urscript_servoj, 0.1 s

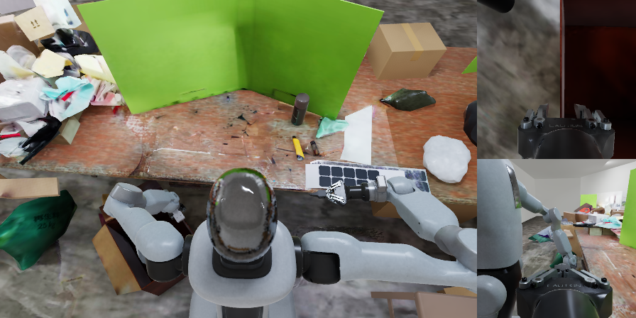R joints -37 -15 -26 104 83 35 -79, 260 -248 960, 2 98 -21, 100 -2 0, 0. L joints 5 -49 94 -60 23 -3 19, 385 364 368, 14 2 -99, -62 78 -8, 50. Camera -161 -5 1913, 51 2 -86, 2 -100 -1
servoj([-0.6434, -0.2621, -0.4593, 1.8185, 1.4552, 0.6184, -1.3866]) # right
rq_move(255) # right
servoj([0.0930, -0.8597, 1.6407, -1.0431, 0.4101, -0.0450, 0.3230]) # left
rq_move(130) # left

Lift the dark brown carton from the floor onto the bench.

rq_move(254) # right
servoj([0.1653, -0.9468, 1.6318, -0.8785, 0.3960, -0.0566, 0.2830]) # left
rq_move(129) # left
